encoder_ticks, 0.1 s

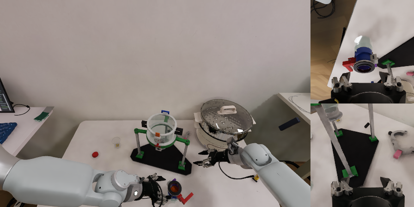R joints -41 41 -1 76 26 -24 -54, 528 -227 73, 32 66 -68, 81 -56 -16, 76. L joints -17 -48 90 -121 103 -16 20, 348 -53 145, 28 -64 -71, 92 40 0, 70. Camera 100 -9 833, 76 2 -65, 2 -100 -1
1586,2518,2040,2913,2341,1779,1435,76,1853,1498,3073,674,3225,1864,2276,70

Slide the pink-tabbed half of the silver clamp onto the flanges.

1646,2556,2025,2923,2323,1635,1490,77,1853,1498,3073,674,3225,1864,2276,71
